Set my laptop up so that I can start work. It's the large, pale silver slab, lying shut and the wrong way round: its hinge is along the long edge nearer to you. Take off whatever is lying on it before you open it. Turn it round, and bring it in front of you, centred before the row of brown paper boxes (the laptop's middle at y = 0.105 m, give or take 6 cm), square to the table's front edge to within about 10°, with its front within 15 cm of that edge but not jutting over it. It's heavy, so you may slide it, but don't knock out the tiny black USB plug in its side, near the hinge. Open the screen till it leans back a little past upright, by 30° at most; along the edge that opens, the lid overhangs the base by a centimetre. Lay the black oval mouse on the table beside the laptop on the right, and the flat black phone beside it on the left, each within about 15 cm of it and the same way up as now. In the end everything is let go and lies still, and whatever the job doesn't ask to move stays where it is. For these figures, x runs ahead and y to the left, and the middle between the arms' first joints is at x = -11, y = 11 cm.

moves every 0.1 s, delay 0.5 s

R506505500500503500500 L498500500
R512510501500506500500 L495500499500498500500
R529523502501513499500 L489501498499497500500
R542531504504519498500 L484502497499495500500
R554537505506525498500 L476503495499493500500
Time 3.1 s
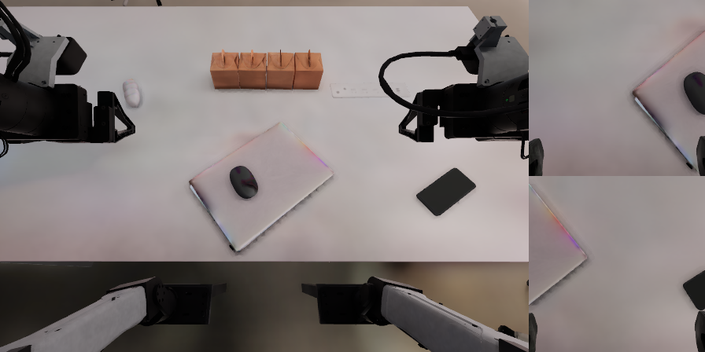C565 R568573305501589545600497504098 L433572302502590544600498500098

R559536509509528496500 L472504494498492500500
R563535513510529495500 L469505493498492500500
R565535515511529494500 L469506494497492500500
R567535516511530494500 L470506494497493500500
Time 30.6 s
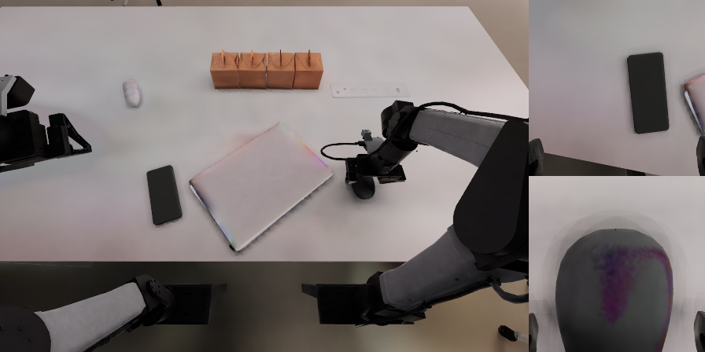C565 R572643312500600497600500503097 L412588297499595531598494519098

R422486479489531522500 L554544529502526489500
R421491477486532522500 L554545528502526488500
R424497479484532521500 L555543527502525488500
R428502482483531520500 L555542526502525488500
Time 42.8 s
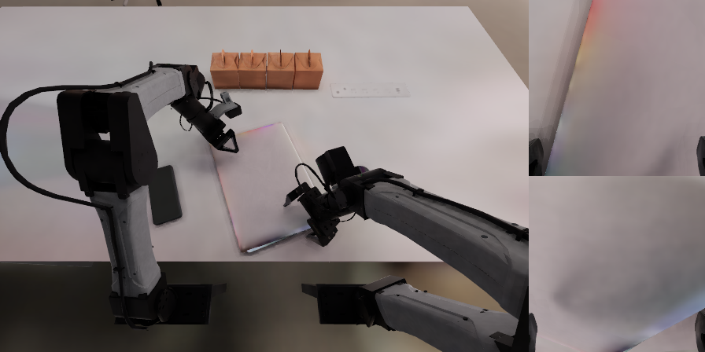C565 R520642283456590498559527424098 L471641342548587493556463425098

R496496515507502502500 L497495489494500502500
R496495523511502502500 L497495480489500502500
R496495527514501501500 L497495475486499502500
R496490538519501501500 L497496462480498502500
R495485552526501502500 L497495449473498503500
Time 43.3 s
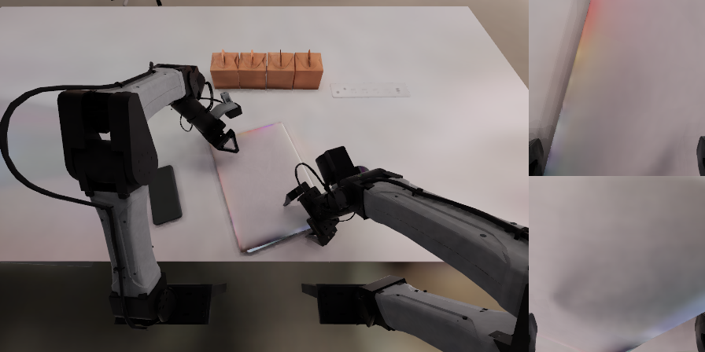C565 R520642283456590498559527424098 L471641342549587493555463425098

R496481556528498503500 L496493446472496503500
R496478561531496504500 L495491442471494503500
R499476563532490504500 L493492439470490503500
R503475566533485504500 L492493436469486503500
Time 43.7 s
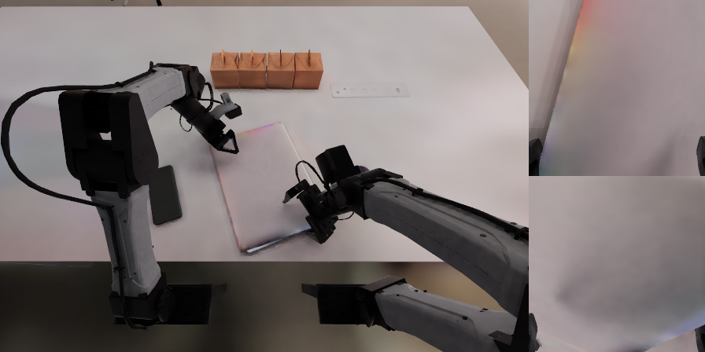C565 R520641285456590501557529423098 L471641341548587491555462426098

R508475571534482503500 L490493431468482504500
R512475575536480502500 L488493427466479504500
R514476577536479502500 L490494424466477503500
R512477576536478503500 L492493425467477502500
R509478574534477504500 L497493427469478501500
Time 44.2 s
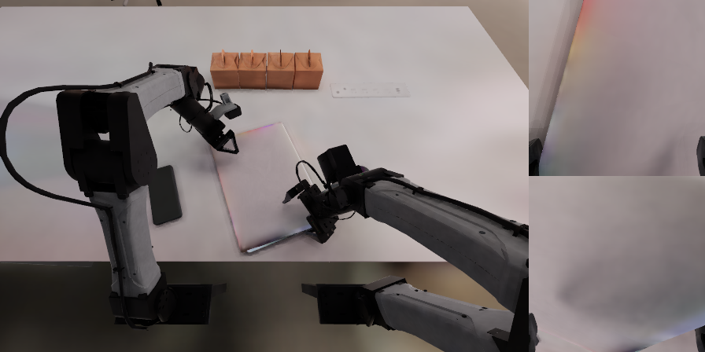C565 R520641285452588498560531426098 L471641341549587494557462427098

R506478571533477505500 L501494429470478499500
R503479569531477506500 L505494431472479498500
R500480567530477507500 L507494432473479497500
R498481566528477508500 L509495433474479496500
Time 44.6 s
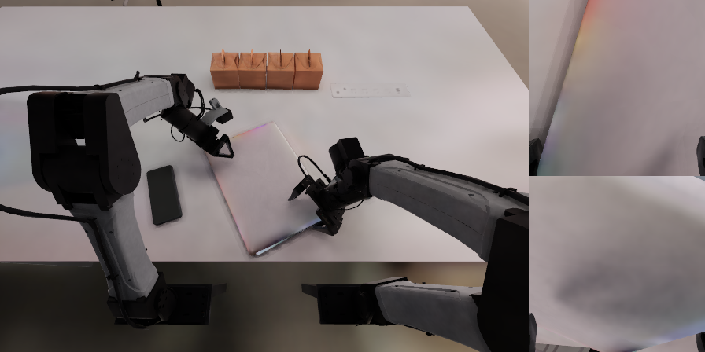C565 R526642289452587492569532435098 L465642334550587498568460439099

R496482563527477509500 L511495435475479495500
R493482561526477510500 L513495436477480494500
R491483559525478511500 L516495438478481493500
R487484556523478512500 L519495439480482493500
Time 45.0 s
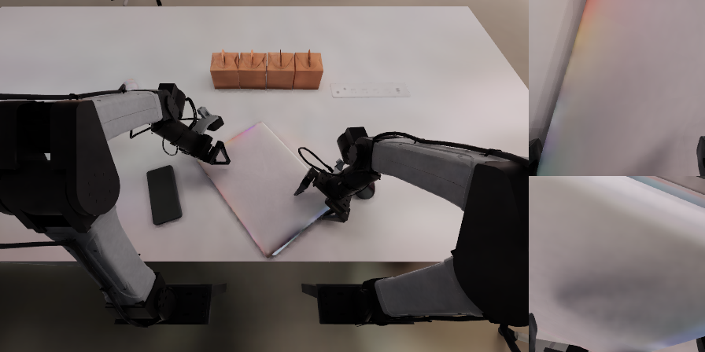C565 R531642295453587485578532447098 L463641327548587504578459453099

R484485553521478513500 L522495441481483492500
R480486549520478514500 L523495445483483492500
R477487546518478514500 L525494448484484492500
R474488544518478515500 L527494451485485491500
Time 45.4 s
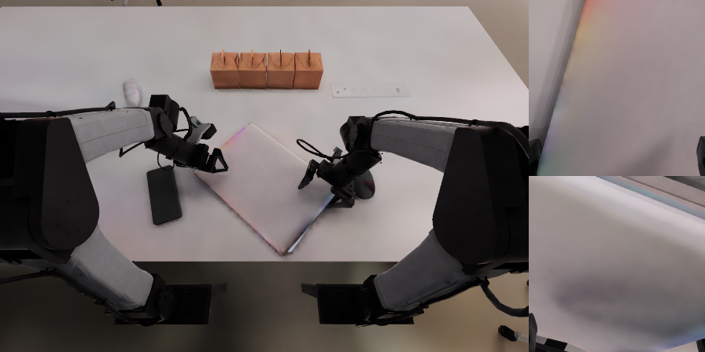C565 R535642301457587478586533461099 L461642320546588512586460468099

R471488542517478515500 L528493454487485490500
R468489538516478515500 L528492458489486490500
R466490535514478515500 L529491461491486489500
R463491533513479516500 L531490465492488489500
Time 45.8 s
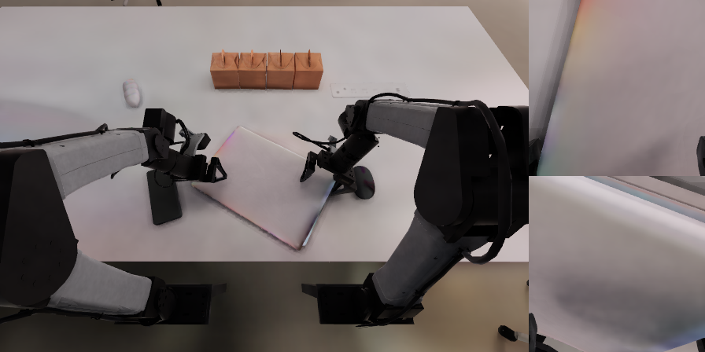C565 R536642308461587472591534477098 L461642312542589518591461484099

R461491532512479517500 L532488470494488488500
R459491530512481518500 L534486475496491487500
R457492527512483518500 L534485480498493487500
R457492521510486518500 L533484485499496486500
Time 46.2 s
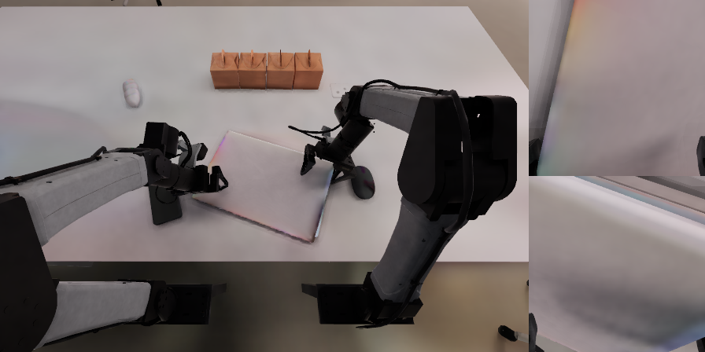C565 R537642315465588469594534492098 L462642305537590522593462496099

R458493517509489518500 L532483490500499486500
R459493511507492518500 L530483495501501485500
R460493508506493517500 L528483498502502486500
R472494500501494512500 L519487505504501490500
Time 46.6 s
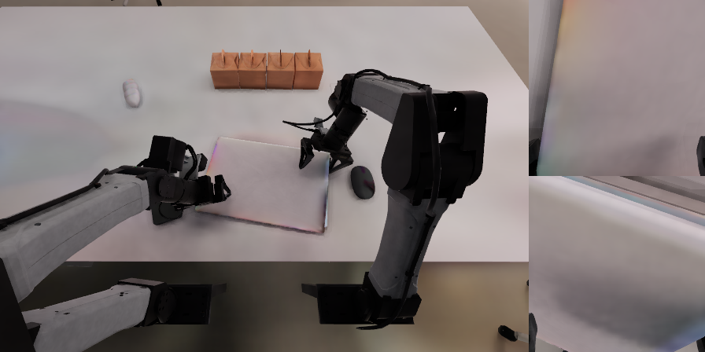C565 R536642322469589467593535508098 L465642296533592523593464510099

R484495493498495507500 L509490511507499495500
R497496488495496503500 L499492516509497498500
R511496482492497499500 L488494521510495502500
R513491486495497499500 L485489517509496502500
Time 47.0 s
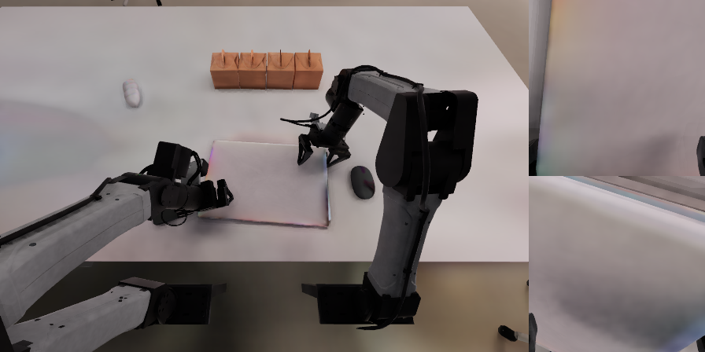C565 R536642325470590468593536513098 L466642294532592523593465513099

R515486490498498499500 L483484512507496502500
R514471493502498500500 L485470506505498503500
R513455494505498500500 L489454505505499502500
R510456493504498500500 L493458508505500502500
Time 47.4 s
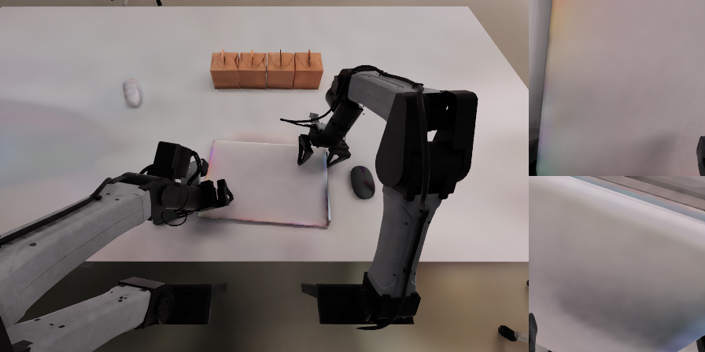C565 R536642325470590468592536515098 L466642295532592523593464513099

R507464494503498500500 L495473505504500502500
R506478493 L495491498
R506488491 L495496498
R506489491 L495494502502499502500
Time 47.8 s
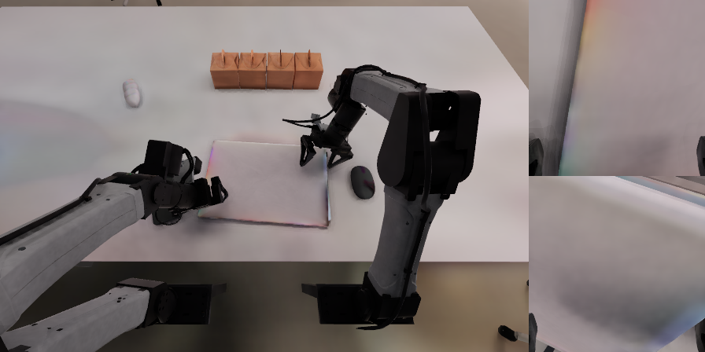C565 R538639324470590467592536515098 L462637296531591526592465515099

R506490492 L496493504503498502500
R505490494 L496493504504498501500
R503491496 L496493505504498501500
R501493498 L497495505503498501500
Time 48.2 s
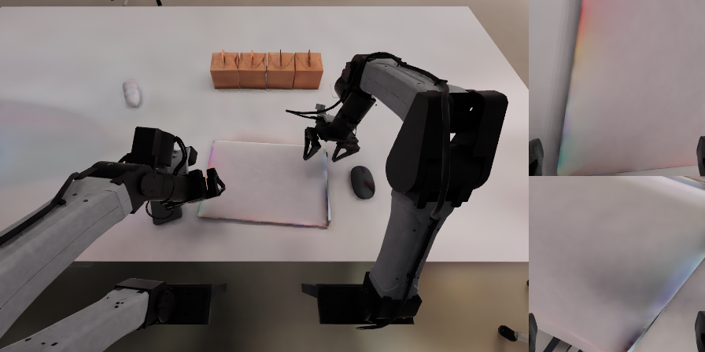C565 R538633324470591471592536517098 L462632297531591527593465513099

R500495500 L498498504
L499500503
L499499503
R500502501 L500499502
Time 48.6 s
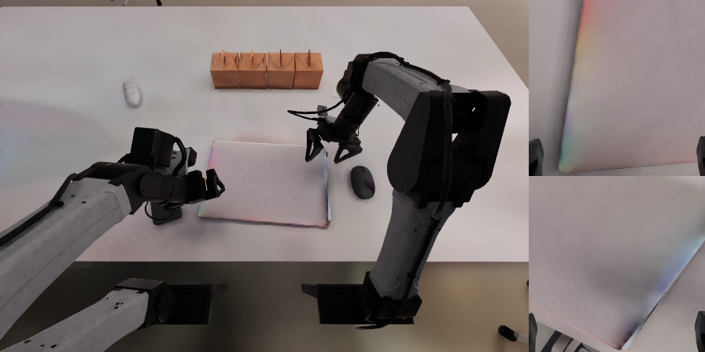C565 R540631322470590468592536517098 L462631297531591528593465513099

R500502501 L500499502
R500502501 L500499502
R500502501
R500502501
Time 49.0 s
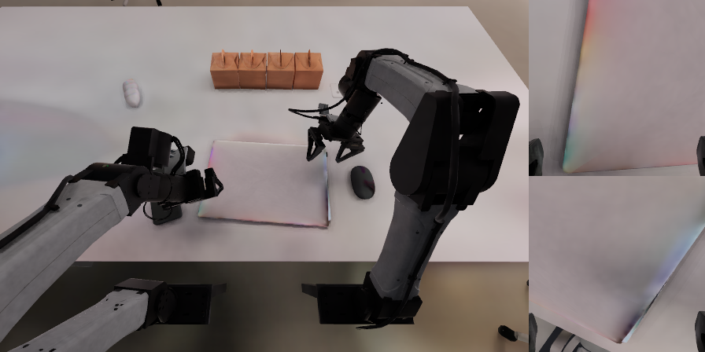C565 R540630322471590469592536518098 L461631297529591529593466514098

R500502501
R500502501
R500502501
R501498501501500500500 L503498500501504504500
R502495500502500499500 L506496499502508507500
R506488496504501498500 L512494498505516515500
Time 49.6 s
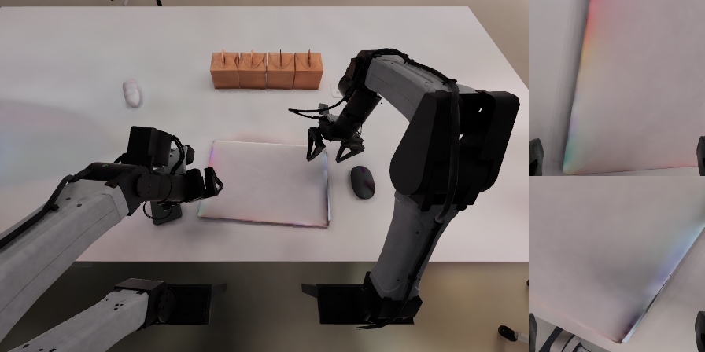C565 R540630322471590469592536518098 L461630298529591530593465514098

R511481493506502497500 L517494495507524522500
R518473487509504496500 L519495493509530529500
R523469483510505494500 L517496493511532532500
R529470479511506492500 L515497494513532534500
R531472478512506491500 L513498494514532536500
R533475477512507490500 L514498495516531536500
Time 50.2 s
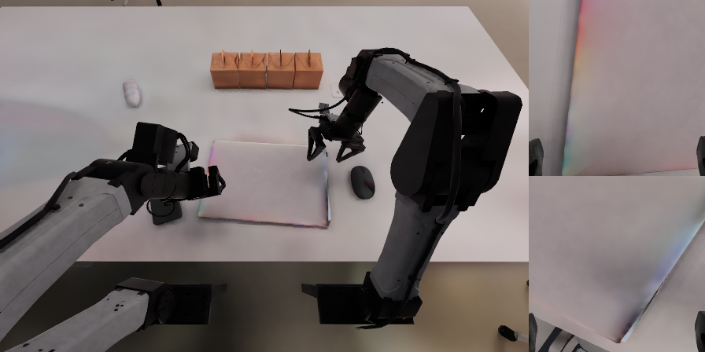C565 R541628322471591471592535518098 L465628299524592532597474501098

R534476477512508489500 L515497496517531536500
R534477478512508488500 L516497496519530535500
R534477478512508488500 L518495496522530534500
R534478479512508488500 L520494494524530533500
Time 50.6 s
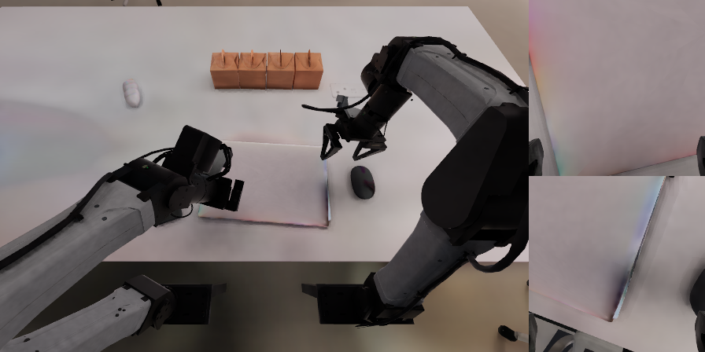C565 R548618316475595483594528518098 L473627297512592536595500470098

R533478480511508488500 L521495491525529532500
R529482483509507489500 L520498486527528532500
R524486486507505491500 L521497483529527532500
R517493490504503493500 L521500481531526530500
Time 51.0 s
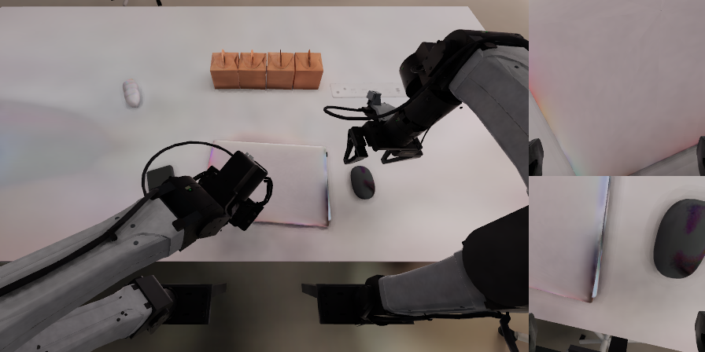C565 R560607308485599500598515512098 L483625294498585552570538440098

R513497493502502495500 L522503481532525528500
R507501497500501497500 L515513486528518522500
R504503498 L510520491525513517500
R502504499 L504518499518507509500
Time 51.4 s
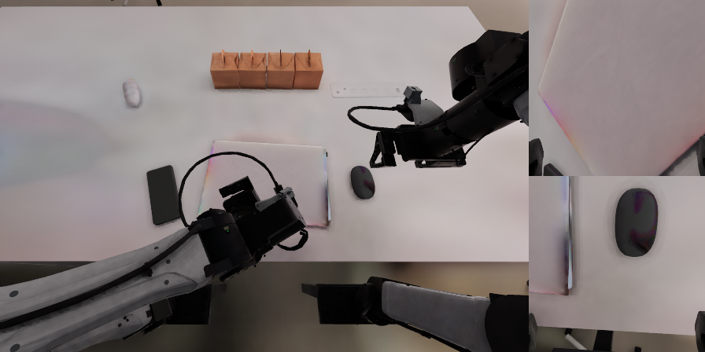C565 R569598301496599514600503505098 L493624288498570572533568435098

R501504499 L500513503513503505500
R501504500 L500503503509501501500
R501504500 L499499502507500501500
R501504500 L495501500505500502500
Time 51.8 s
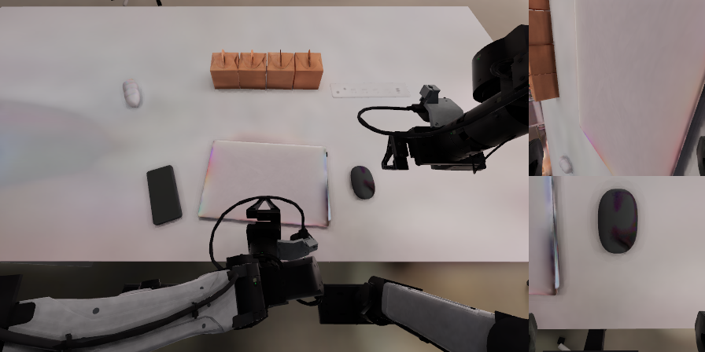C565 R572596300500599516600500503098 L501629281505551586499586449098

R501503500 L492503500504500504500
R501501501 L491504499503500505500
R501500502 L491505499503500506500
R501499503 L492504499502500505500
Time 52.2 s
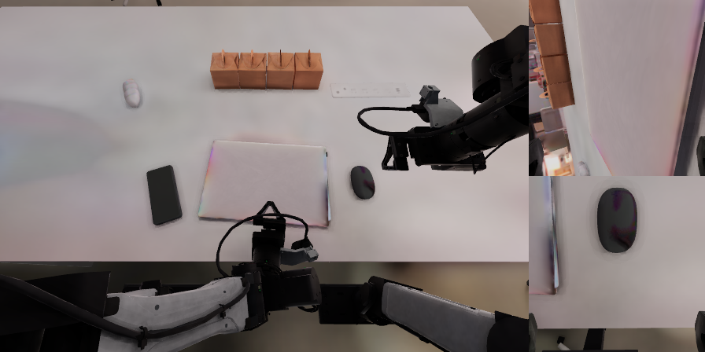C565 R572596300500599515600500503098 L503632282507543590498590457098

R501499502 L495502499501500504500
L498500499
hold
hold
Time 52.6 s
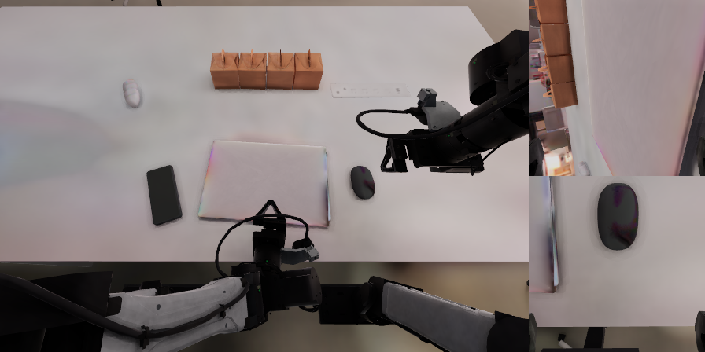C565 R572597299500599515600500503098 L502632283506542591497591458098

hold
hold
hold
hold
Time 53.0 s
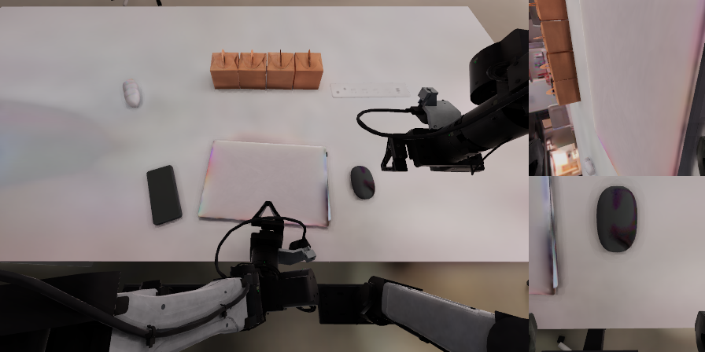C565 R572597300500599515600500503098 L501632282505541591495591460098

L502499500
L502499500
L502505500
L501512501500499498500
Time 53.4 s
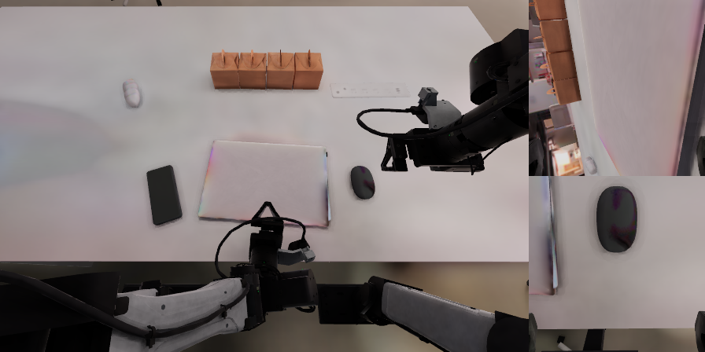C565 R572597300500599515600500503098 L500632282504541591493591459098

L504514504
L506512506500500496500
L505506511500500496500
L504504515499501497500
L499501517499500498500
L498498516
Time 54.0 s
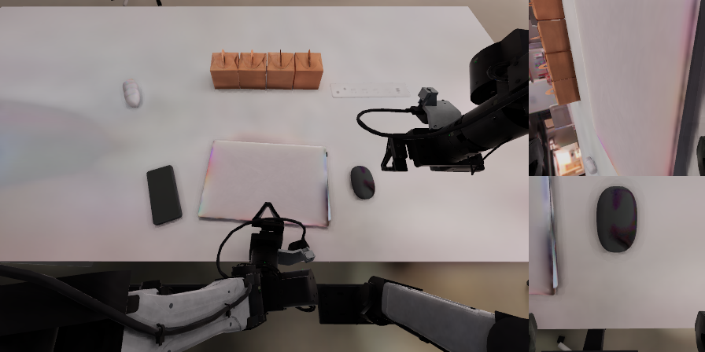C565 R572597300500599515600500503098 L501635282503541591492591459098

L501487511502500498500
L503476507504500496500
L506466505507499494500
L508456506509498491500
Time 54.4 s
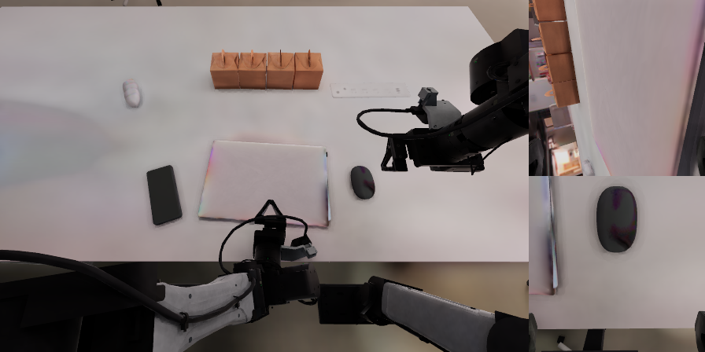C565 R572597300500599515600500503098 L502635286503539592496592461098

L507451507511497492500
L506446509513497492500
L504436512515496492500
L503426515517495490500
